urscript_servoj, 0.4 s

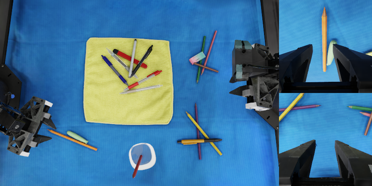R joints 1 -42 52 0 58 5, 0 -253 166, 0 36 -93, 100 -8 -3, 25. L joints -30 -21 62 4 32 167, -115 260 56, -12 -28 -95, 94 -35 -1, 25. Camera -162 4 791, 22 -1 -98, 1 -100 2
servoj([0.0095, -0.7248, 0.9064, -0.0009, 1.0106, 0.0873]) # right
rq_move(160) # right
servoj([-0.5294, -0.3661, 1.0817, 0.0759, 0.5500, 2.9063]) # left
rq_move(158) # left

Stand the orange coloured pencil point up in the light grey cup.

rq_move(156) # right
servoj([-0.5280, -0.3449, 1.0893, 0.0913, 0.5379, 2.9056]) # left
rq_move(155) # left
